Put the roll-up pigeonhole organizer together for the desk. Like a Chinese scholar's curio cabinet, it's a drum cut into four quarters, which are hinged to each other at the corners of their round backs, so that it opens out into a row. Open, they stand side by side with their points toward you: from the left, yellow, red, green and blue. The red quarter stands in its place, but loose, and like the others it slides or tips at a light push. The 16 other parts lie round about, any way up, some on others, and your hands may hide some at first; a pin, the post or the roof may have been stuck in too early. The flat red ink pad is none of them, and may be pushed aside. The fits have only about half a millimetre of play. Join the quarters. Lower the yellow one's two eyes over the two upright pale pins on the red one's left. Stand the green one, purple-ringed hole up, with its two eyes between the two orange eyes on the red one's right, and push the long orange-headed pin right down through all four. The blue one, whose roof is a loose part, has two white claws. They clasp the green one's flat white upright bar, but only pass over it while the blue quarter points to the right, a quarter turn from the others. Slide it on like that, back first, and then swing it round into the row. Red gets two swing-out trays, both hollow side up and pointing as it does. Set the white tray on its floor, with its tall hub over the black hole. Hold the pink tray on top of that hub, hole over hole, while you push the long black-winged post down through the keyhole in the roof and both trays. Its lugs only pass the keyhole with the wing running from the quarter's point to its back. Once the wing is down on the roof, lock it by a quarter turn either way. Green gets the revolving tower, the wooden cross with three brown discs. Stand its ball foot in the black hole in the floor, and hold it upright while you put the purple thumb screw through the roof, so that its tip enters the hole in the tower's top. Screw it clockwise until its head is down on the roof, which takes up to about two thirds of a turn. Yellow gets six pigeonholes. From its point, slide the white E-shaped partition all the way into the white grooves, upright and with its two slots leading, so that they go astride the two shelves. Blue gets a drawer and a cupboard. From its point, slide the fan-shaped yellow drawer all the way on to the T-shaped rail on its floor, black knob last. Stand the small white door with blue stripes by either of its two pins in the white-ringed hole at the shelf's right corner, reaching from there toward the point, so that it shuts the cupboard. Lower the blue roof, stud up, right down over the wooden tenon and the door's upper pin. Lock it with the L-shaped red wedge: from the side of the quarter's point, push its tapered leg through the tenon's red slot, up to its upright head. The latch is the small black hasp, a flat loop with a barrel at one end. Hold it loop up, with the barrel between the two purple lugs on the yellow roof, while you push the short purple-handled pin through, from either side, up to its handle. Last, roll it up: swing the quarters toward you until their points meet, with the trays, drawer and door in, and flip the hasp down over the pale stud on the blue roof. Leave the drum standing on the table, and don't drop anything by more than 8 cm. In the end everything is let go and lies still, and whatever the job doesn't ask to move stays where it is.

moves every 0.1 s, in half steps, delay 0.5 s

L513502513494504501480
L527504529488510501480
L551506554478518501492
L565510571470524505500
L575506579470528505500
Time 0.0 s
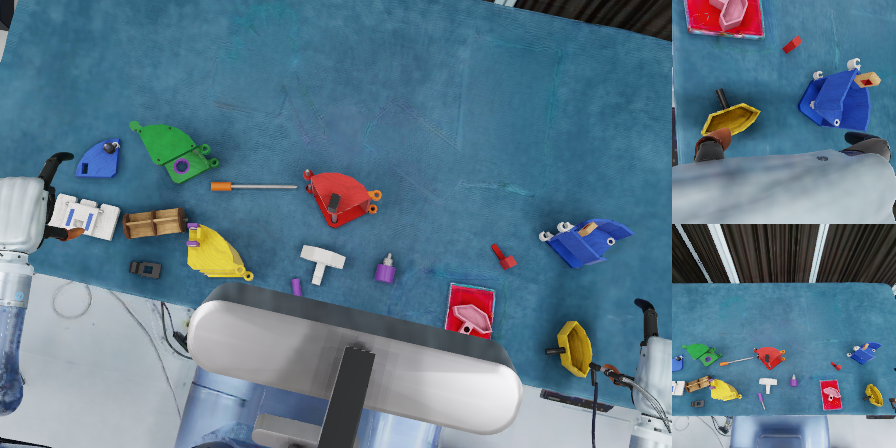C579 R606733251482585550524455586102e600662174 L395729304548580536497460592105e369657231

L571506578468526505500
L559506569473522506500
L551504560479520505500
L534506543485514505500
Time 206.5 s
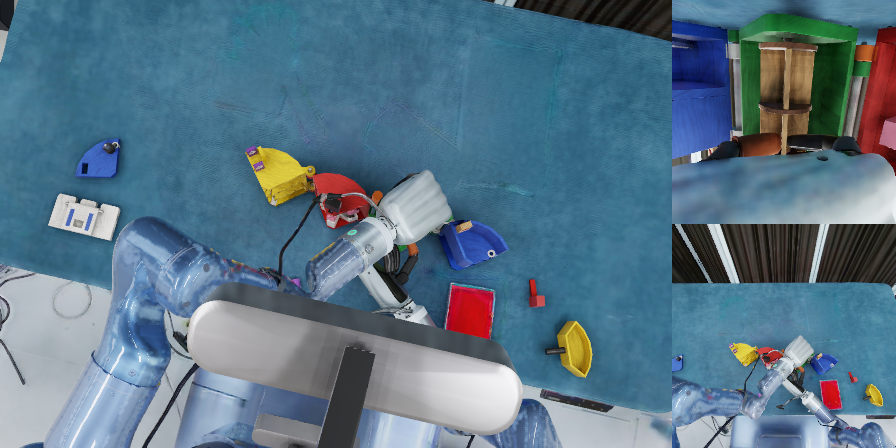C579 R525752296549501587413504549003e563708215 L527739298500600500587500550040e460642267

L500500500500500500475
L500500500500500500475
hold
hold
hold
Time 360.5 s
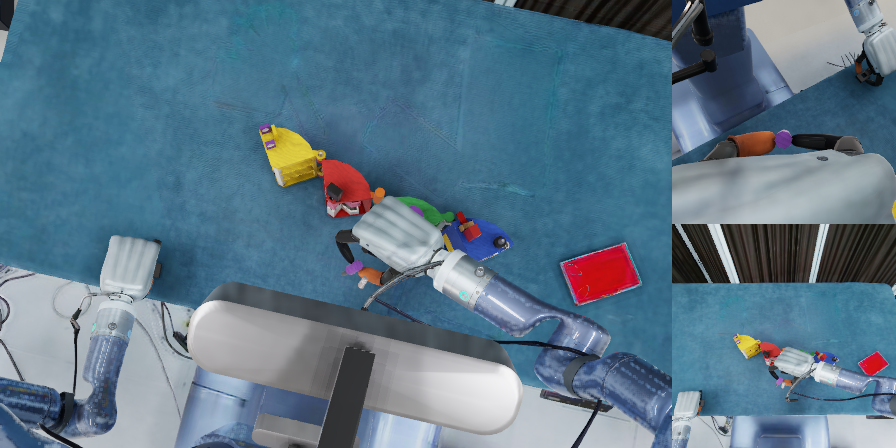C579 R504712276450579465429486569013e579630228 L413774281507600500517499599025e380684237

L500504498
hold
L500504498
L500504498
R495506507509496494490 L500494498
R491510512516490490490 L500486498
R479516523525480484490 L503474503499500496490
R474524530536472478490 L504466509501500494490
R468526532543468474490 L512454526503496485490
R468526530545468473490 L523444540505494476490
R470524529545466473490 L536436560509492465490
R472524529545466471490 L545432572508492455490
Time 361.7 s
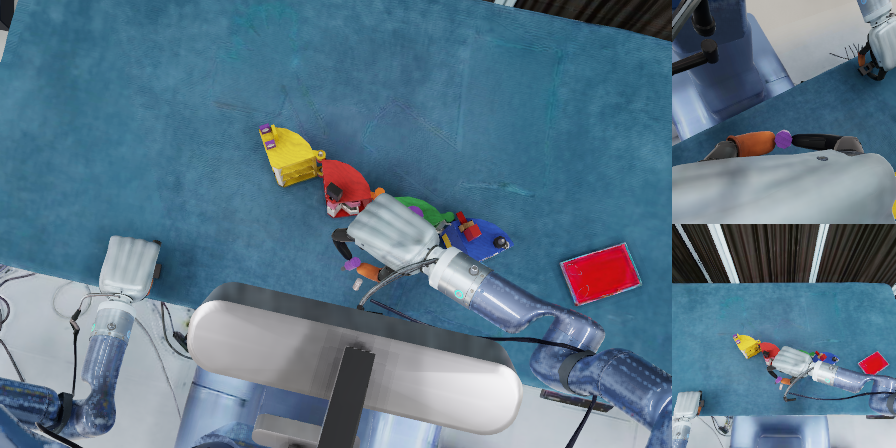C579 R502714279459586471423484562013e577631230 L414772281508600498517500599025e379682237

R472524529545466471490 L547430580509492451490
R471524527545468471490 L547432580509490451490
R475524524543468474490 L546434578509490451490
R474522522539470475490 L548434577511490450490
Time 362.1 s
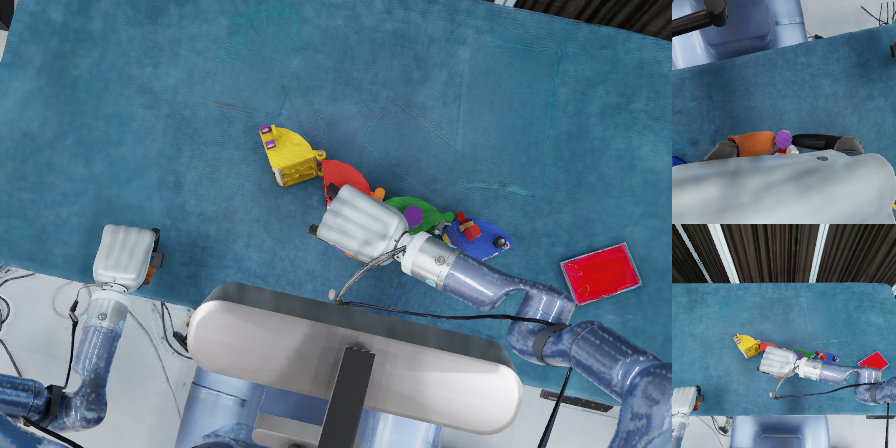C579 R497719285479597492410483540013e573634235 L417764286522598501513496599025e377676239

R479520523539472475490 L550438577511490450490
R478520521536474478490 L558440573509490449490
R480520521536474478490 L564446565507490447490
R478520521538472477490 L567450563506490445490
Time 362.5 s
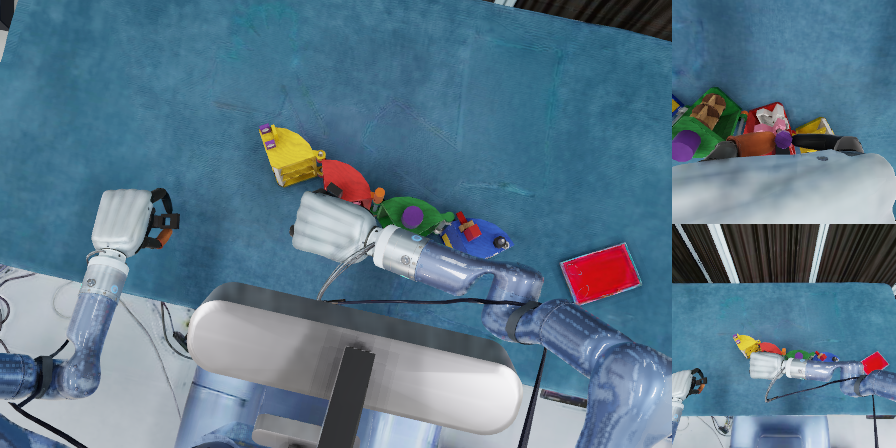C579 R492723291497597523401494513014e568638240 L428750301556582509502488599025e377670242

R477522524539470475490 L574458555506490443490
R475524526543468472490 L579462550505488441490
R474526529543468472490 L581472539504490444490
R476528528543470472490 L579478533503492448490
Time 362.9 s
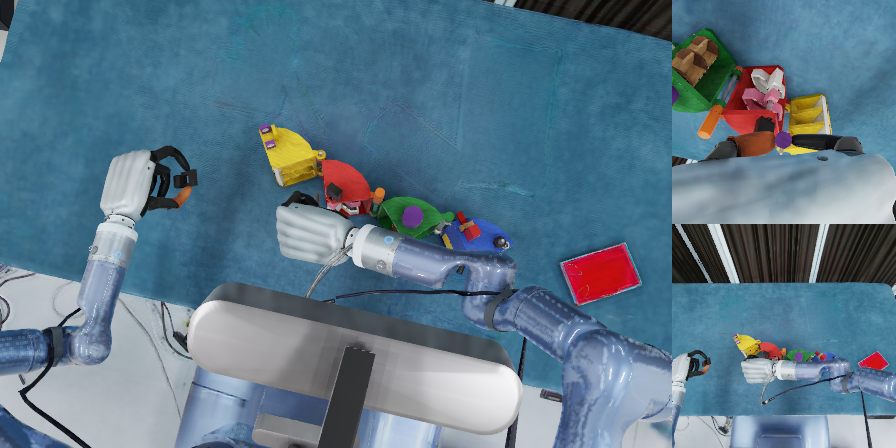C579 R488727296507586550401511494014e563641243 L438738316581555519488484598025e379673245

R476528528541470474490 L569486523502492456490
R476528528537472475490 L561490517502494463490
R477524526534476478490 L543494511502496473490
R480522521529480481490 L532494507502498481490
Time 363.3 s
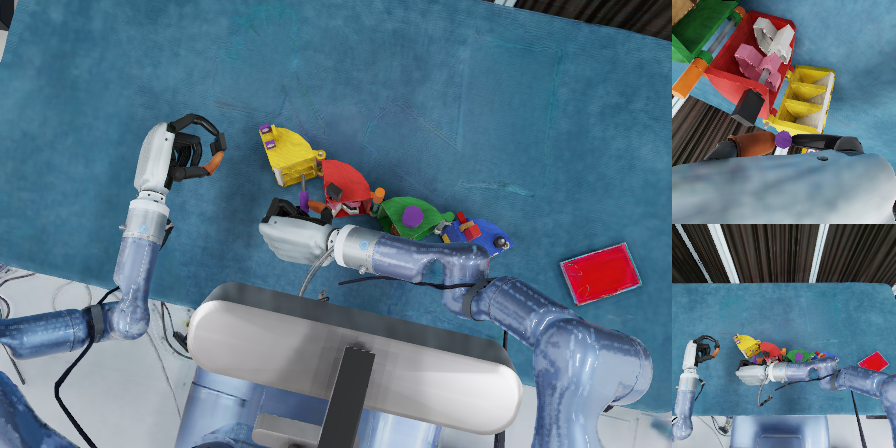C579 R483732303506563578409536478014e557646246 L455728328595512528473489596025e388684247

R486516518520486487490 L515496505500498490490
R489512513514488491490 L507496503
R493508506507494494490
R498504500
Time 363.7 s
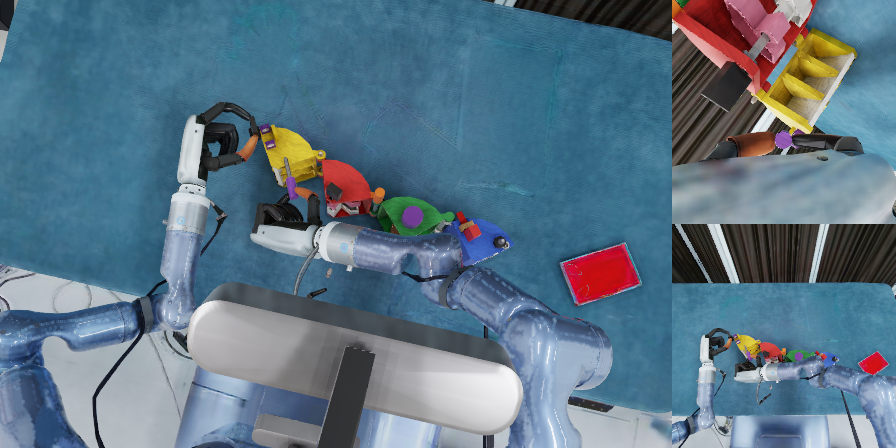C579 R479736308499540592421556475014e552651248 L465726331594488532467496594025e397693249

R500502500
hold
hold
hold
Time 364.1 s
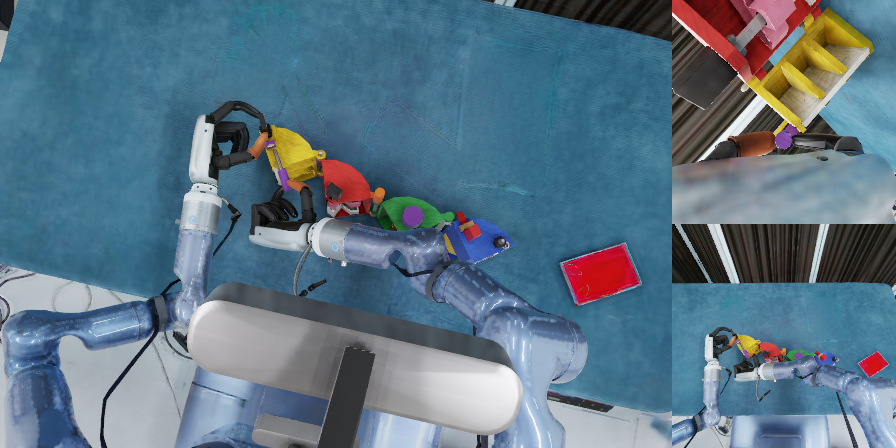C579 R476739312493528596429566476014e548654249 L468726332593483533466498594025e401696249

hold
L500506500500498502490
L500512500
L498512500498498502490
L498510498
L500512498
L500514498
L500516500
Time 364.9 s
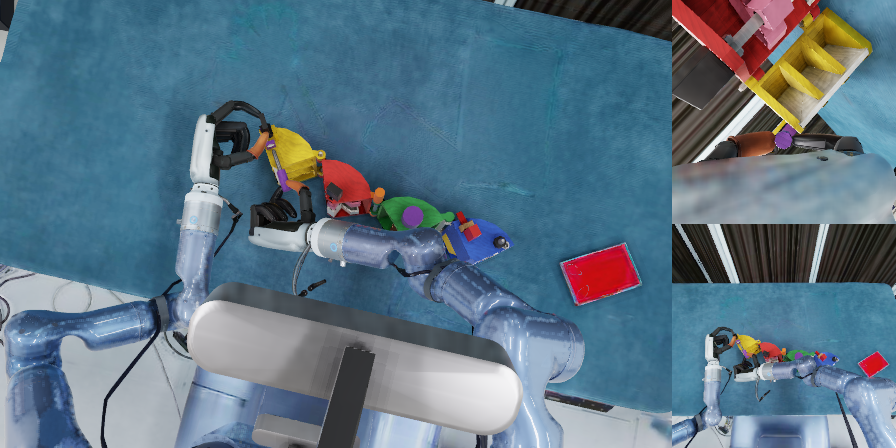C579 R476739312493527596429566476014e547654250 L469726332593483533466498594025e401696249

L500514500
L502514500
L500514498
L500516498
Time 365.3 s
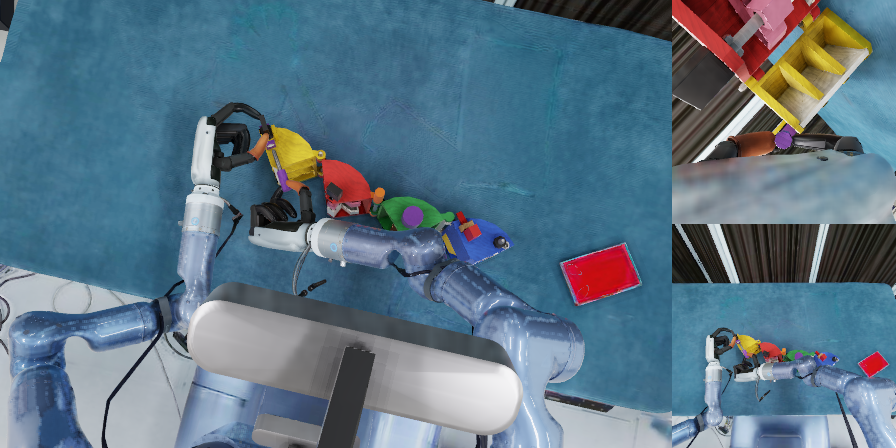C579 R476739312493527596429566476014e547654250 L468728332592483534465498594025e402697248

L500512500
L502508500e506498507
hold
hold
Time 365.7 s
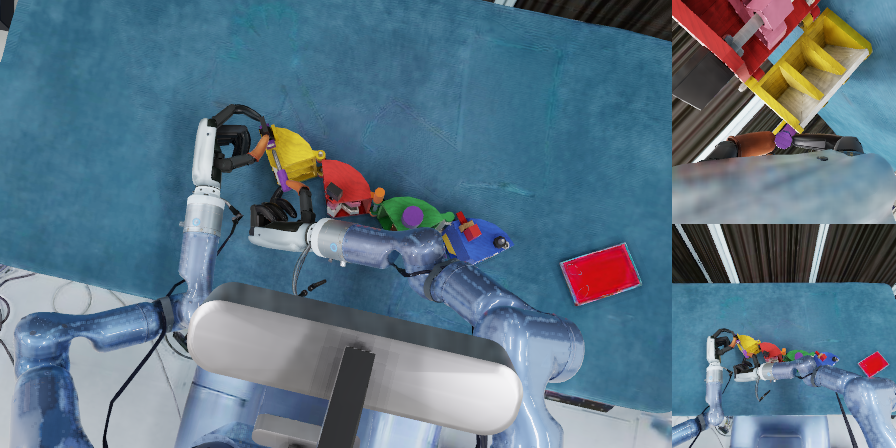C579 R476739312493527596429566476014e547654250 L468730332592483534465498594025e404698248

hold
hold
R498498502 L496500499
R497498505500498500490 L496500499500498500490
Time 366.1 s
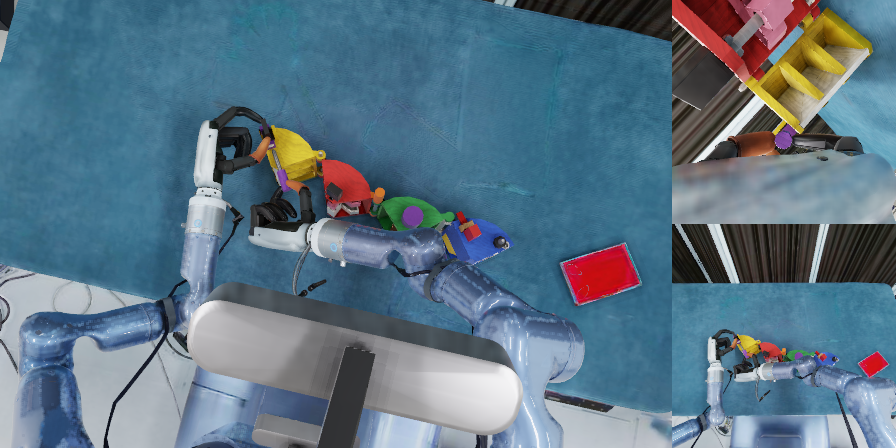C579 R476739312493527596429566476014e547654250 L469732332592483534465498594025e405698248

R495498505
R496500501 L500500498500496498490
R497500503
R497500505
R497500505
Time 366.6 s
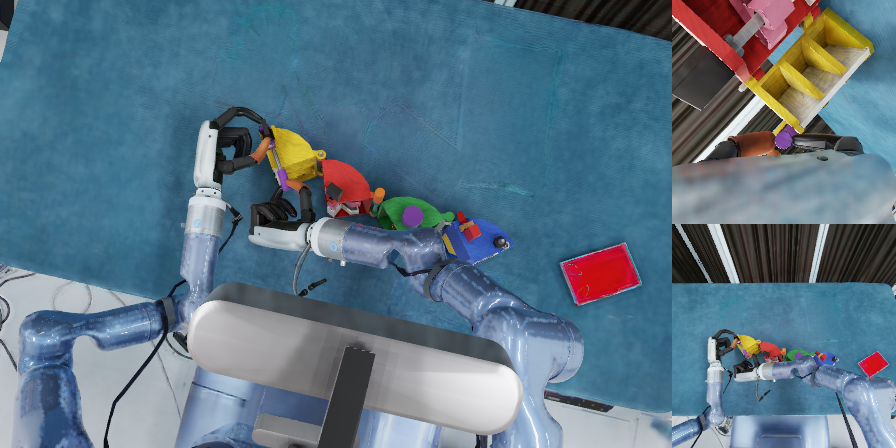C579 R476739312493527596429566476014e547654250 L468732332593484534465498594025e405698249

R497500505
R497500505 Le502494510
Le502494510
hold
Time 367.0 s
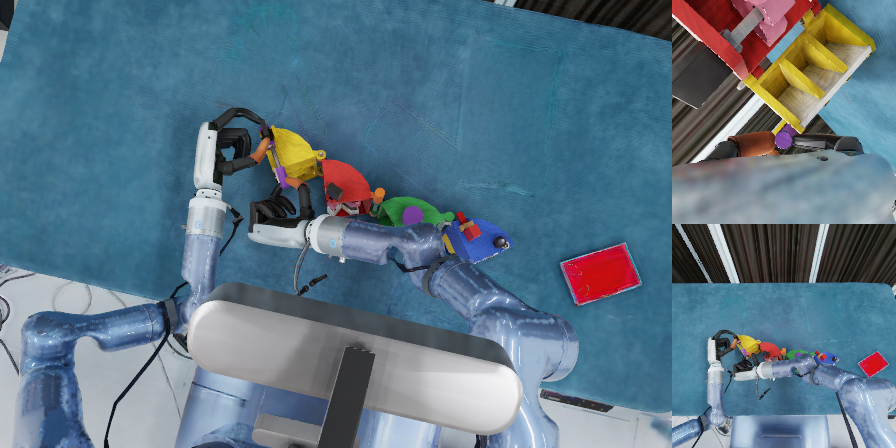C579 R475739314492527596429566475014e546655250 L468732332592483535464498593025e405698248

hold
hold
R502500500
R500500500
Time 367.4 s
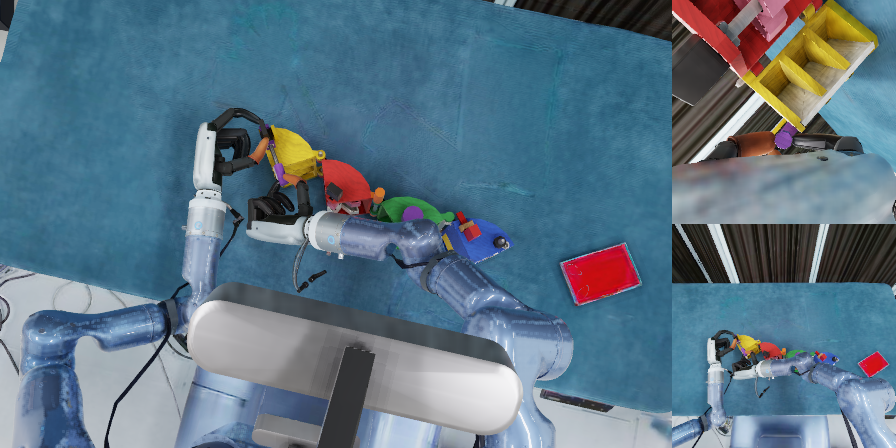C579 R475739314492527596429566475014e545655250 L468732332592483536463499593025e405698249

R500498500
R498498502
R497498505
R498498509
R496498509
R496498509
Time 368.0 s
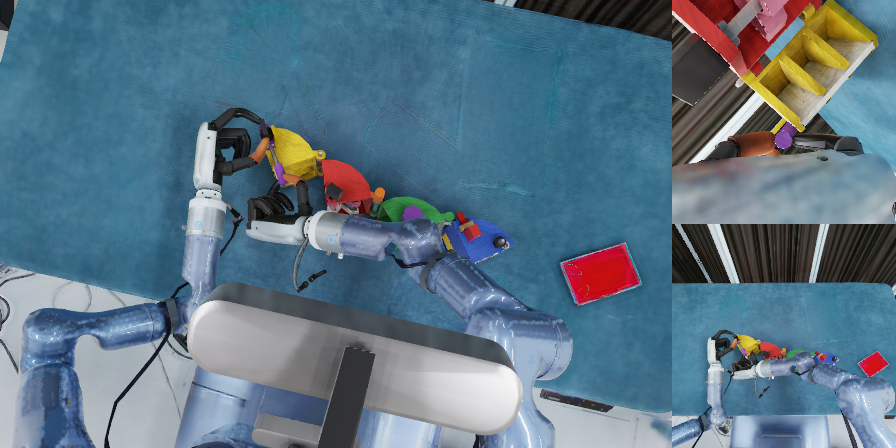C579 R475739314492527596429566475014e544655250 L468732332592483536463498593025e405698249

R496498509
R496498509
R497498507
hold
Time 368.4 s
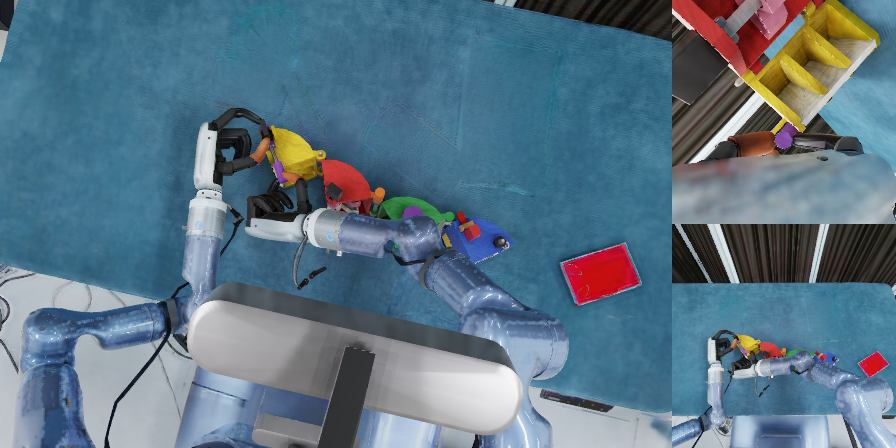C579 R474739315492528596429566475014e543655250 L468732332592483536463498593025e405698249

hold
hold
R499498504
R498498509
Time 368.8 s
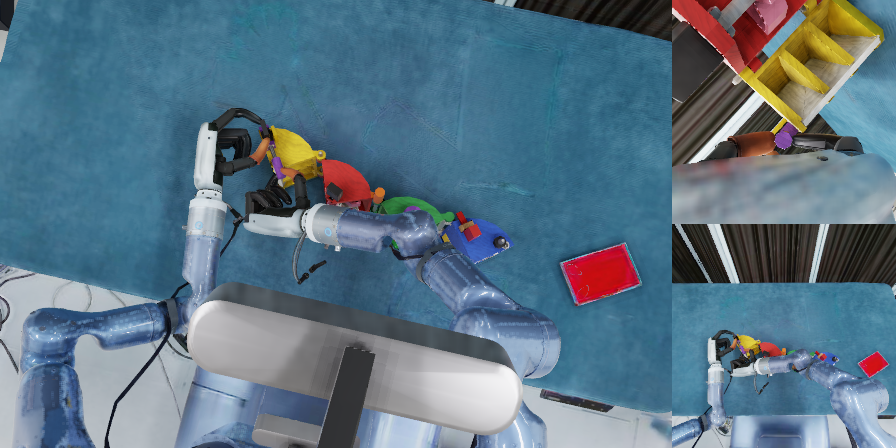C579 R474739317492528596429566475014e542656250 L468732332592483536463498593025e405698249

R496498511
R496498511
R496498511
R496498511
R496498511
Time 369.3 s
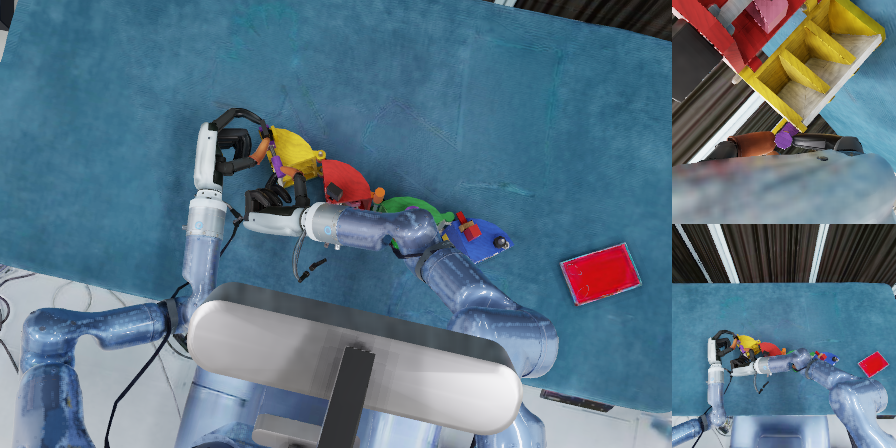C579 R473739318492528596429566475014e541656250 L468732332592483536463498593025e405698249

R500500500
R500500500
hold
hold
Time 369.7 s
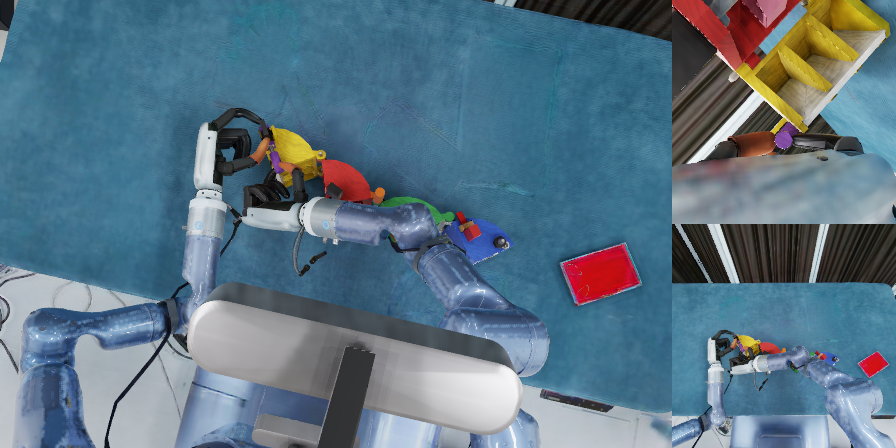C579 R473739319492528596429566475014e539657250 L468732332592483536463499593025e405698249

hold
hold
R500498500
R500496498
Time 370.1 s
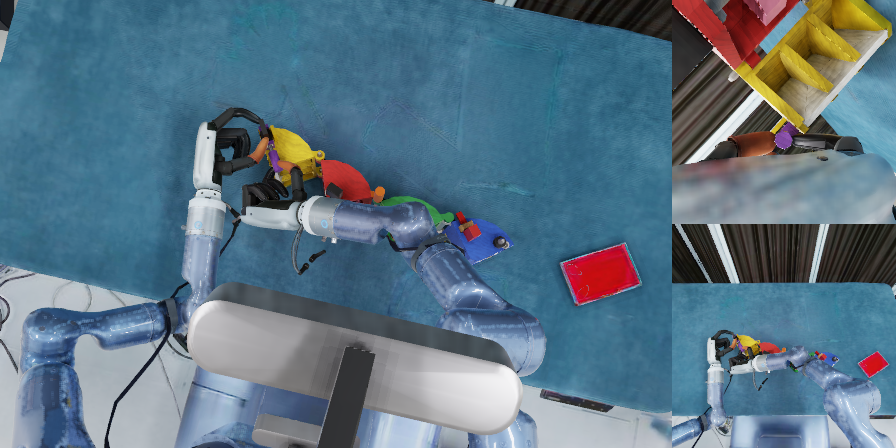C579 R472739320492527596429566475014e539657250 L468732332592483536463498593025e405698249

R498496500
R497498503
R497498505
R497498505
R497498507
R496498509
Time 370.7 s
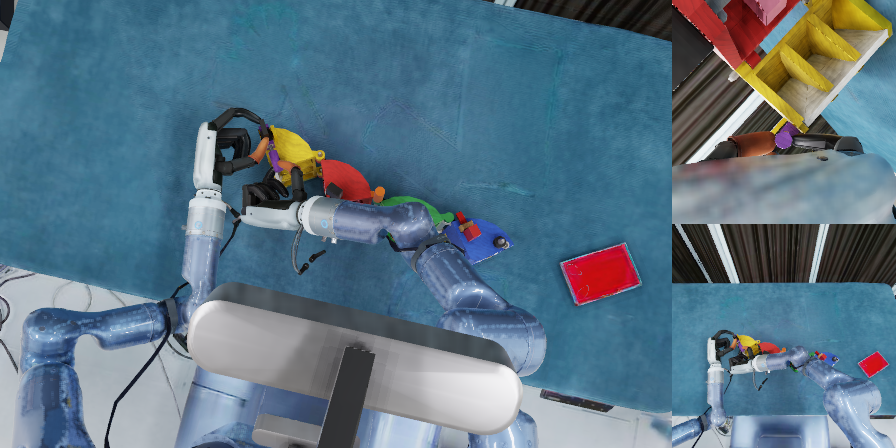C579 R472739320492528596429566475014e539657250 L468732332592483536463498593025e405698249

R496498509
R496498509
R497498507
R497498507
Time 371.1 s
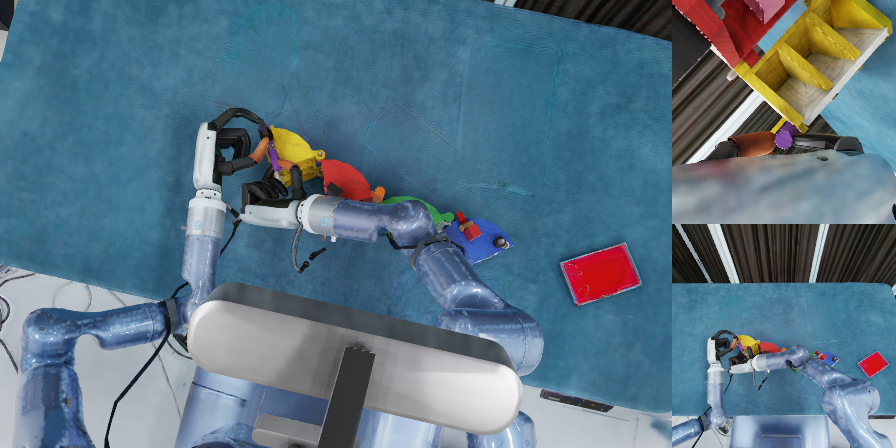C579 R472739320492528596429566475014e538658250 L468732332592483536463498593025e405698249

R497498505
R499498504
R500500500
hold
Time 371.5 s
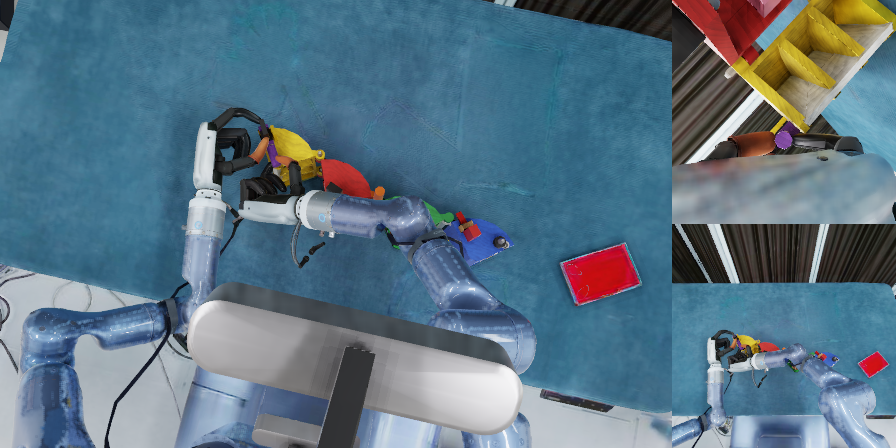C579 R471739322492528596429566475014e537659250 L468732332592483536463498593025e405698249

R502498500
R502496498
hold
hold
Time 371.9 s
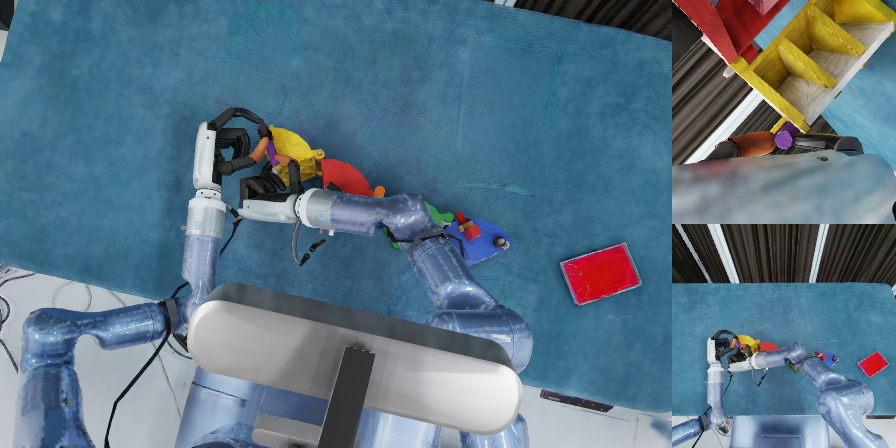C579 R471739322492528596429566475014e536660250 L468732332592483536463498593025e405698249

hold
hold
R500498500498500502525
R500498500498500500525
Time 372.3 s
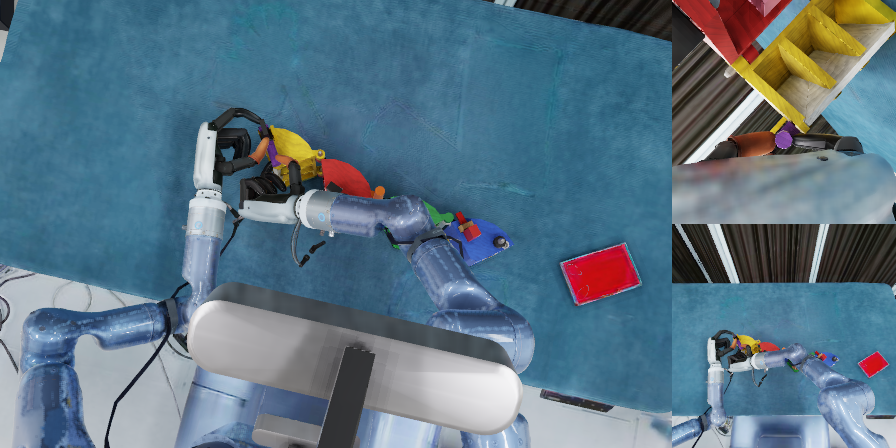C579 R471739322492527596430567475014e536659250 L468732332592483536463498593025e405698249

R500498502500500500517
R500500502502500500506
hold
hold
hold
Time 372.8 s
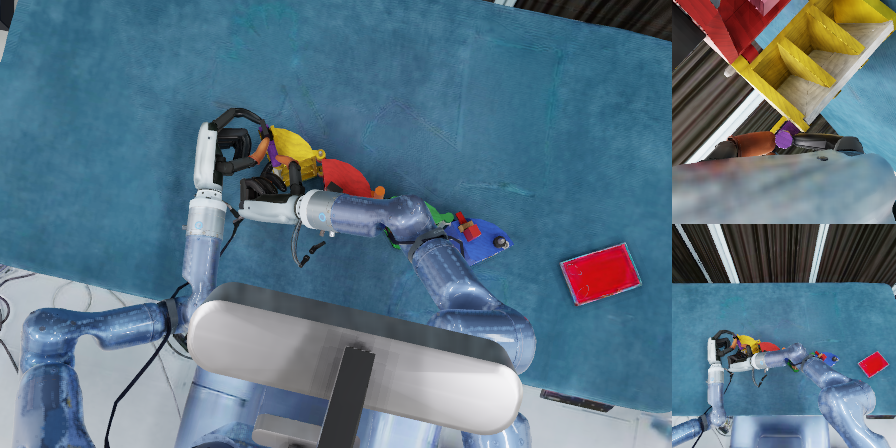C579 R471738322492528596429566475025e537659250 L468732332592483536463498593025e405698249

hold
hold
hold
hold
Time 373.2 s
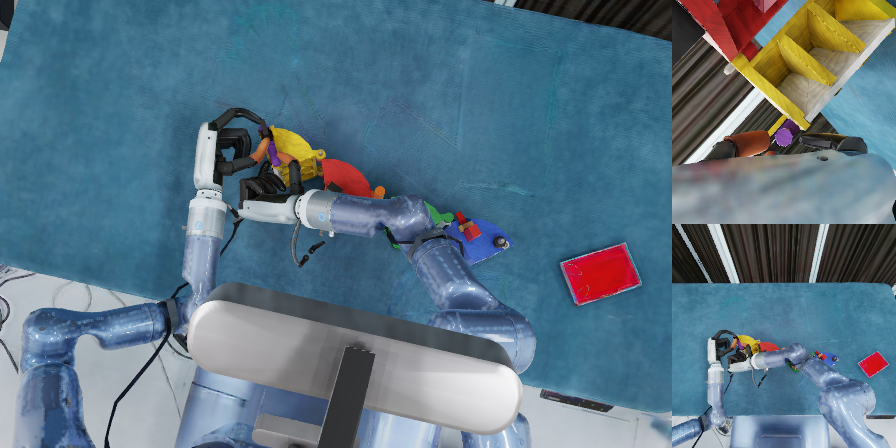C579 R471738322492527596429566475027e537659250 L468732332592483536463498593025e405698249

L500500500497500507490
L502500502495500515490
L503498503494500518490
L503498503491500516490
L502498502491500514490
L502498502493500514490
L503498503495500515490
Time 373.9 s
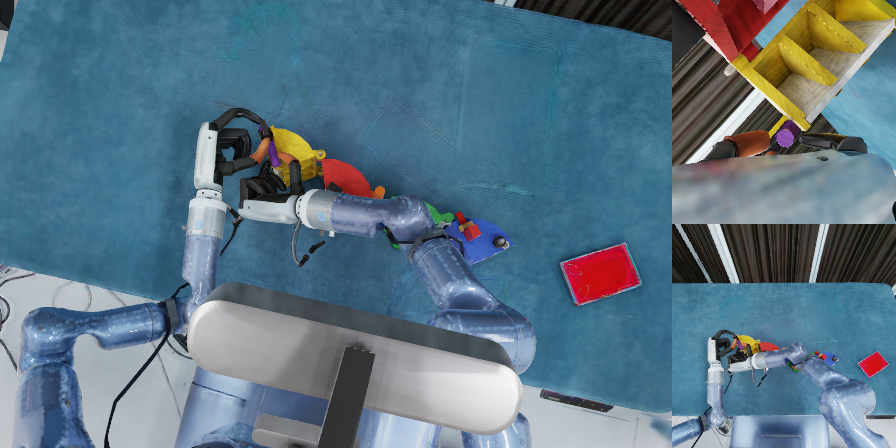C579 R471738322492527596429566475027e537659250 L468732332592487536463498593025e405697250

L503498503495500515490
L500498502495500507490
hold
hold
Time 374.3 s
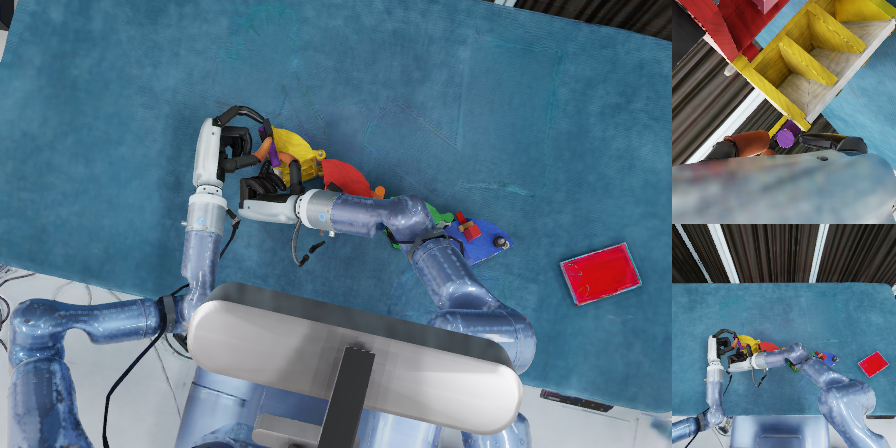C579 R471738322492527596429566475027e537659250 L469732332593501536464498593025e403694252

hold
hold
L500498502500500500526
L500498500500500500526
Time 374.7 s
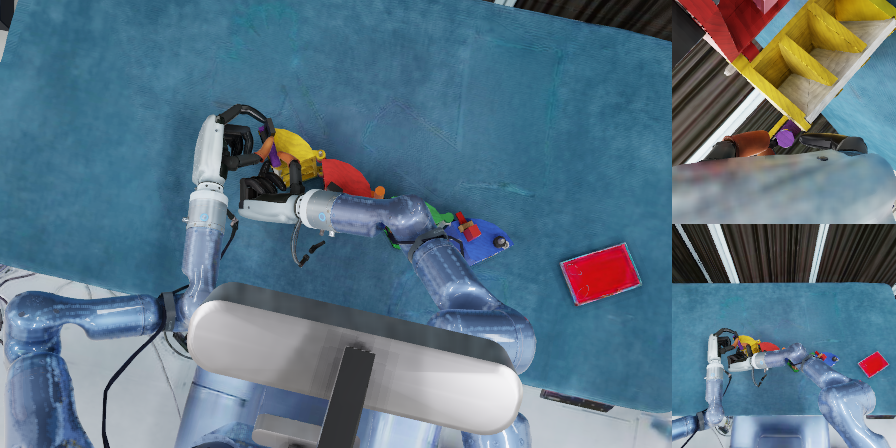C579 R471738322492527596429566475027e537659250 L470732332593509536464498593025e403692254

L500498500500500500521
L497500503502498502506
L497500503
hold
hold
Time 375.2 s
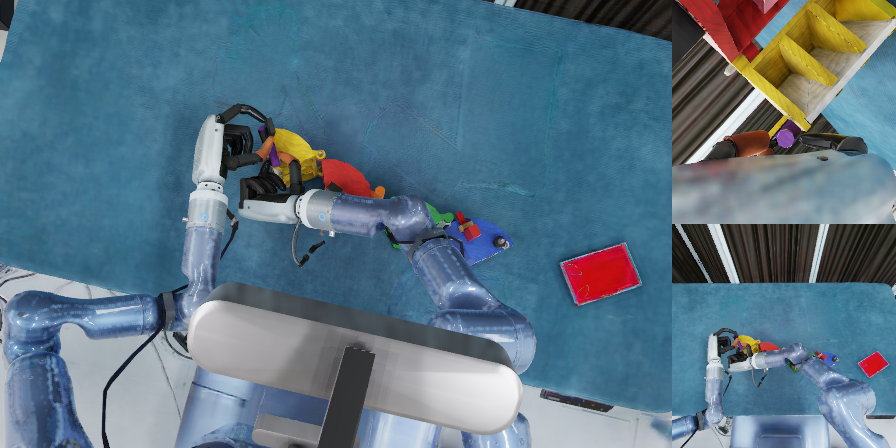C579 R471738322492527596429566475027e537659250 L470732332593509536464498593030e403691254

hold
hold
hold
hold
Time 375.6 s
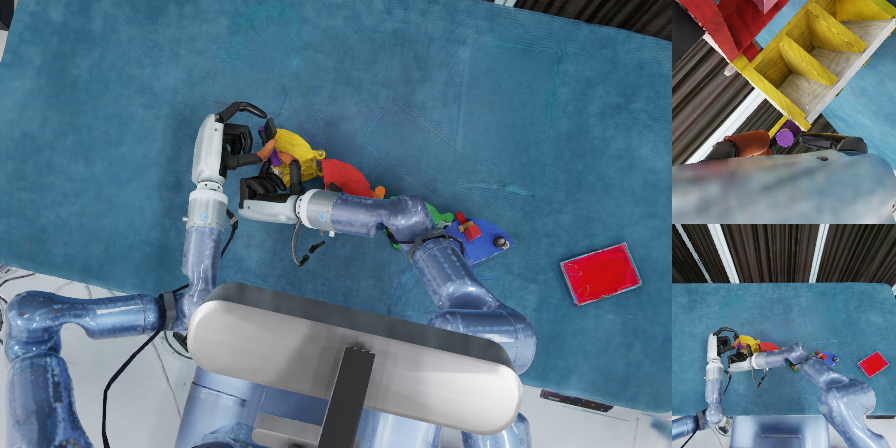C579 R471738322492527596429566475028e537659250 L470732333593509536464497593038e403692254

hold
R495488485498500500540 L488488494
R489476470498500500540 L477476491
R498462466495506505540 L456468485499500504500
R512460464490512508524 L445466482500500510500
R540470468479520515514 L418470473503502524500
R558478475472526521505 L397476464506504534500
R575484477463534527500 L381484461508504543500
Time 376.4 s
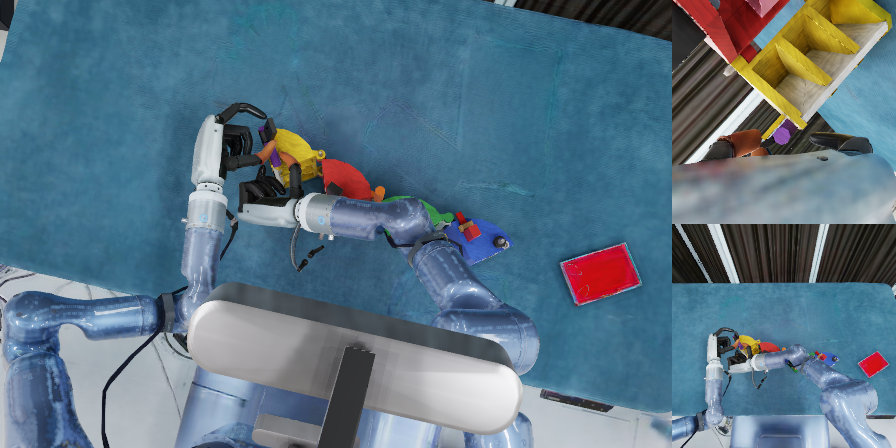C579 R470737318491529595429566474061e539656250 L469730331593509536464497593038e400690254

R579484476458538530500 L378488460509504547500
R579484478456540531500 L378490458509504549500
R577484478456540532500 L378490458507504550500
R573486477458540532500 L380490457507504550500
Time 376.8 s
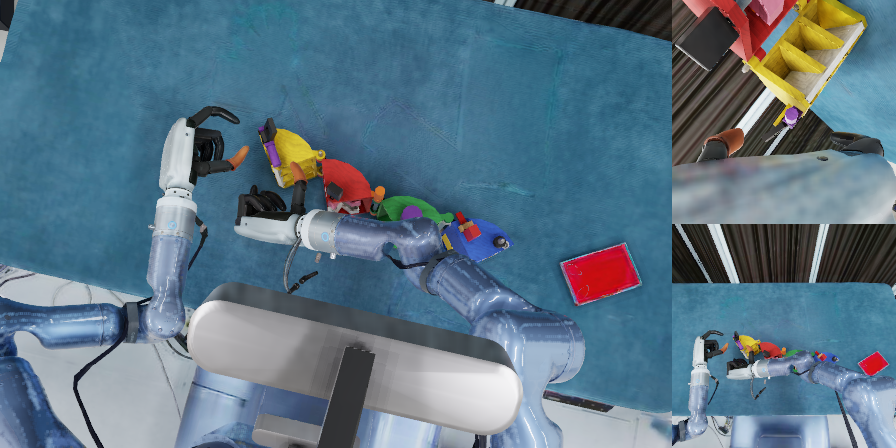C579 R476731311500541591420554475081e548647248 L454724326591522534467491594038e389681251

R571488478458540530500 L378490458509504549500
R567488479458538530500 L384492459509504547500
R567488481458538530500 L389494462506502546500
R567490481458538530500 L407494468504502538500
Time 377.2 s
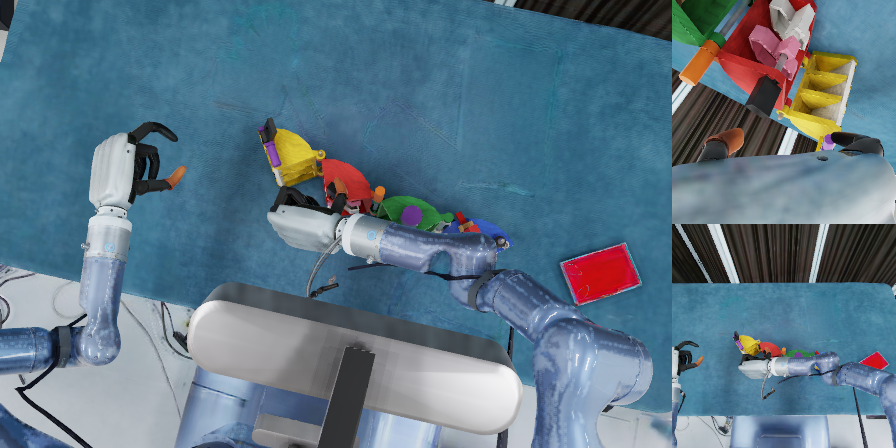C579 R489729306510566574406531484081e560644245 L434723318582546533475477594038e378668244

R565490481458538530500 L420494473505502532500
R567490481458540530500 L442496478503502524500
R567488481458540530500 L455498483502502518500
R569488480458538530500 L476498493502500508500
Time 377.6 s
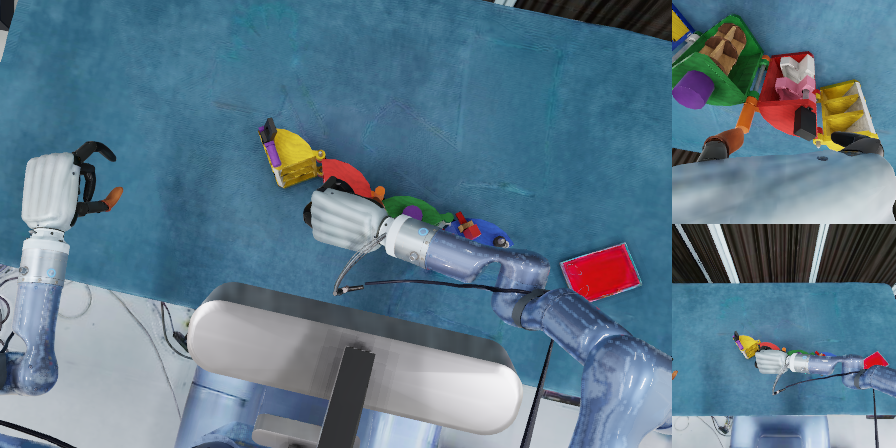C579 R504727301508591542401505509081e570641239 L409721309561571535489464593038e371655236

R569490480458538530500 L487498499
R573490479460538530500 L498500498
R575490477460538530500
R577494477460540530500
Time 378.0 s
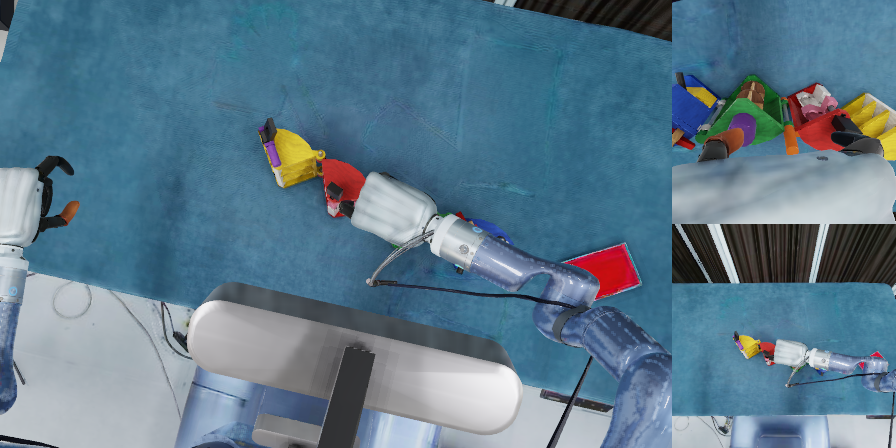C579 R515725297496599514407491534081e576638235 L398721305550579536496461592038e369650232

R579496476460542530500
R577504478464544531500
R576510481470544531500
R564518483476542528500
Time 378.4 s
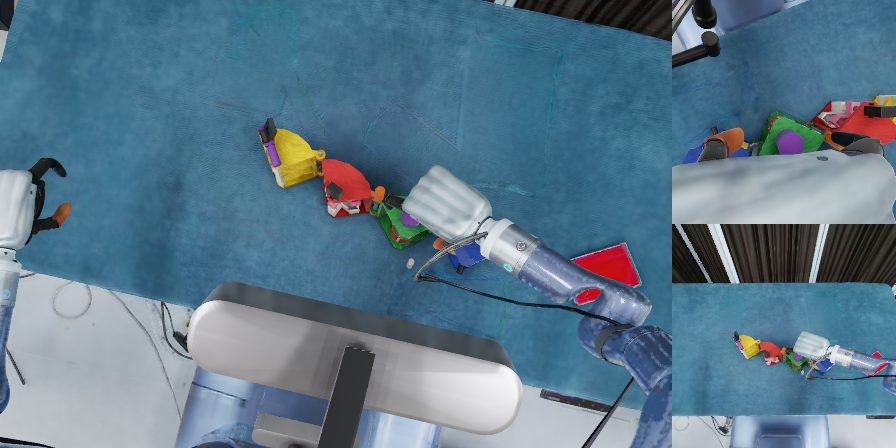C579 R529723292472595486423487562081e581637230 L396720305548580536497460592038e369650231

R554524486479540525500
R539526489485536524500
R533526493488534519500
R524522497491530516500
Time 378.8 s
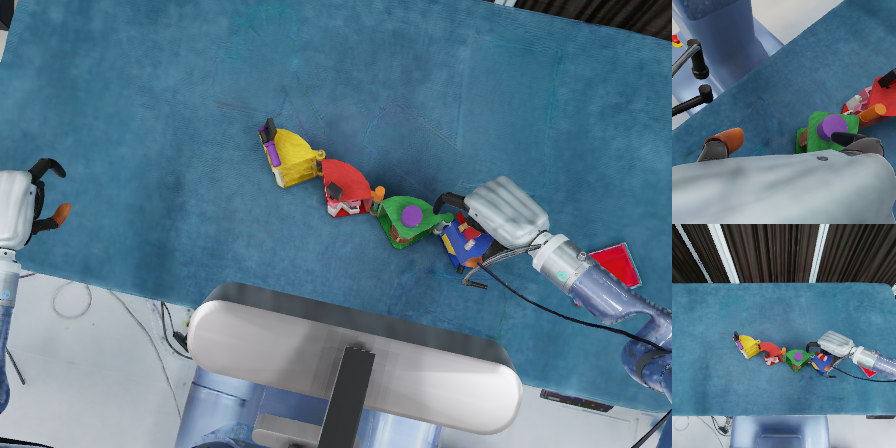C579 R544723288445579474448493585081e585637225 L395720304548580536497460592038e369650231

R520522498493526516500
R518528498494530518500
R520532498494534518500
R520536499492540520500
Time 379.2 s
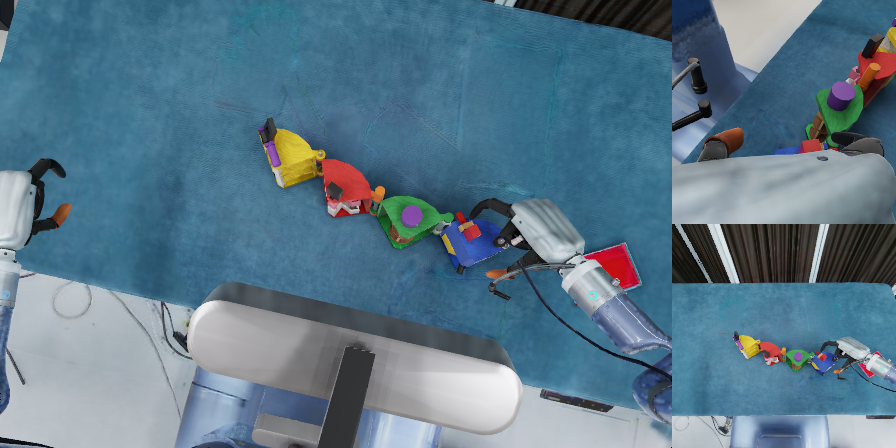C579 R554728285425563483477499597081e590643220 L395720304548580536497460592038e369650231

R521540501494542520500
R517538502494538520500
R515530503496534517500
R515532503498536517500
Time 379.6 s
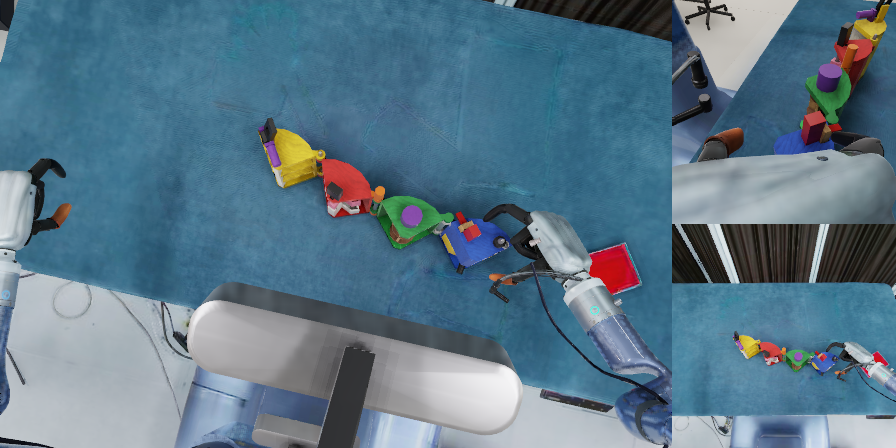C579 R558733285417555495495501600081e593648217 L395720304548580536497460592038e369650231

R517538502496540519500
R515538501494538520500
R513532501496532517500
R508522500499524513500
